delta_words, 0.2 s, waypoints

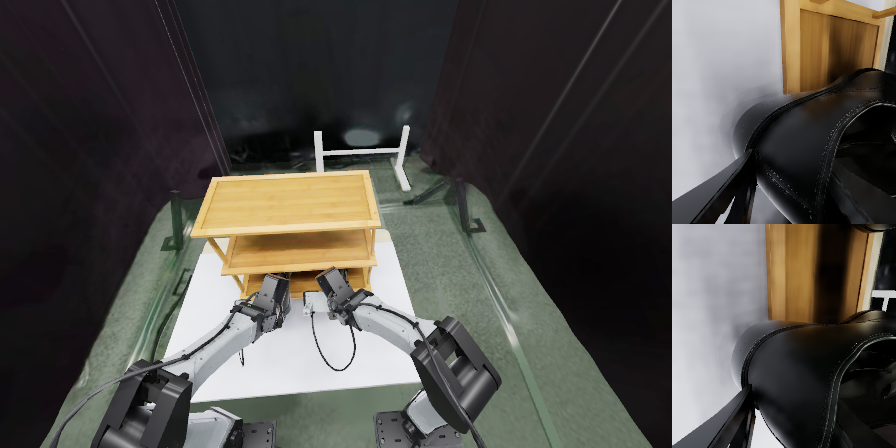R -11 754 397, -16 80 58, -8 -60 80, 42. L -204 766 372, -15 82 56, -5 -57 82, 42. Camera 854, -1 73 68, 100 1 0

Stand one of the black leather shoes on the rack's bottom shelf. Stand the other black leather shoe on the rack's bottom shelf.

R left 23 up 14 away 28 tipaway 3 ccw 3 tipleft 7 close 5 L left 12 up 24 away 38 tipaway 7 ccw 3 tipleft 2 close 5
